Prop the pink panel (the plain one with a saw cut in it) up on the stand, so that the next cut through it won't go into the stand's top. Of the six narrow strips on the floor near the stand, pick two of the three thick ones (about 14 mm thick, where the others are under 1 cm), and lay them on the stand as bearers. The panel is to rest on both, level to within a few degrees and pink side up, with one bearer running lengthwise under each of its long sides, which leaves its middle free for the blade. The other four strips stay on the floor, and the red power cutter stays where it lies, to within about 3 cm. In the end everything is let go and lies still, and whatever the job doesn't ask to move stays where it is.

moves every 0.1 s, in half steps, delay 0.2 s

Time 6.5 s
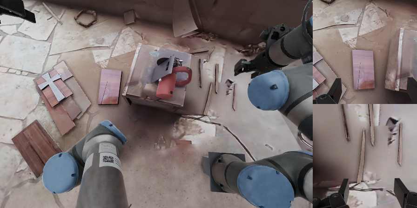C573 R589628320502599517598501480059 L412561324504587549600498496087

R496534505496502500500
R496534505496502500500
R497534503496502500500
R497526503
R497526503496500500495
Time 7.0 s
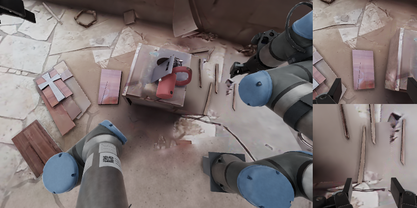C573 R588635321502599514598501479055 L412561324504587549600498496087

R496526505496502500495
R496532505495502502495
R495530507497502503500
R498532506495502502500
R496532505
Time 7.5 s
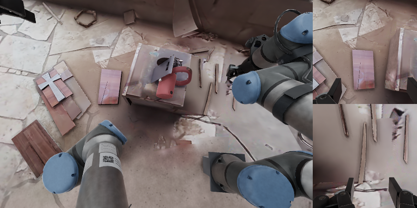C573 R587641322502599510597501478050 L412561324504587549600498496087

R496532505496502500500
R496526505
R497526503496502500495
R496528505
R496532505496502500500
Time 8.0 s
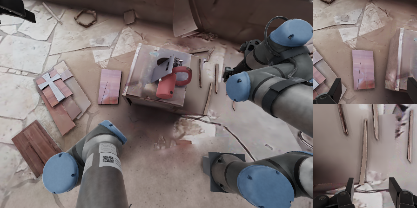C573 R586648323501600507597501477050 L412561324504587549600498496087

R496532505496502500500
R496532505495502502500
R495532507495502502500
R497530507
R496524505
